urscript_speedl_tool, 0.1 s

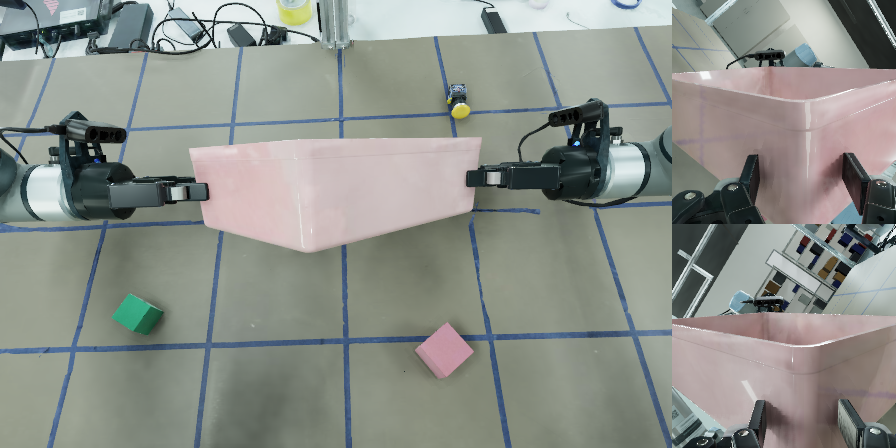R 161 475 283, -100 0 -1, 0 82 57, 55. L -182 432 248, 100 1 1, 1 -82 -57, 61. Camera 692, -4 91 41, 100 5 0

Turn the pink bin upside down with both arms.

speedl(in_tool([-0.041, -0.005, -0.001, 0.01, 0.00, 1.52]), a=5) # right
rq_move(193) # right
speedl(in_tool([0.037, -0.010, -0.002, 0.00, 0.01, -1.48]), a=5) # left
rq_move(177) # left
